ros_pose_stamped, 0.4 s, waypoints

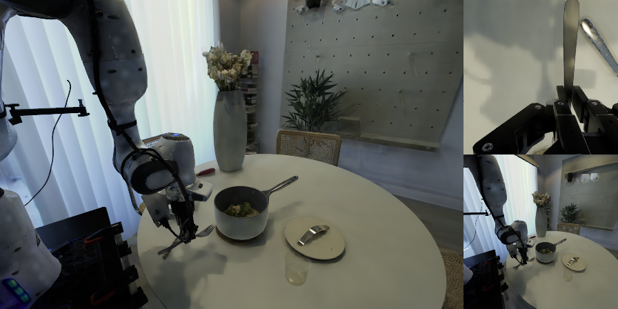R 385 -41 76, -2 2 -100, 4 100 2, 9. Camera 190 -574 603, 53 75 -40, 81 -58 -1
pose: {position: {x: 0.3848, y: -0.0413, z: 0.0759}, orientation: {x: -0.020, y: -1.000, z: -0.008, w: 0.008}}
gripper: {position: 0.0091}

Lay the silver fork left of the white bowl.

pose: {position: {x: 0.3867, y: 0.1212, z: 0.0958}, orientation: {x: -0.024, y: -1.000, z: -0.003, w: 0.001}}
gripper: {position: 0.0000}
